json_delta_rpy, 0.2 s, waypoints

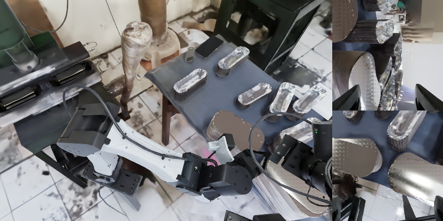R 155 -233 293, 57 -1 -82, -19 -97 -12, 97. L 155 -165 211, 73 -61 -30, 19 -23 95, 54. Camera -120 1 790, 49 19 -85, 36 -93 0

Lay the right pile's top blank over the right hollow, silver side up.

{"right": {"position": {"x": -4.6, "y": -6.0, "z": -3.9}, "rotation": {"roll": -1.5, "pitch": 1.0, "yaw": -0.1}, "grip": 1.00}, "left": {"position": {"x": -45.8, "y": -38.1, "z": -8.3}, "rotation": {"roll": -4.9, "pitch": -1.6, "yaw": -1.1}, "grip": 0.56}}
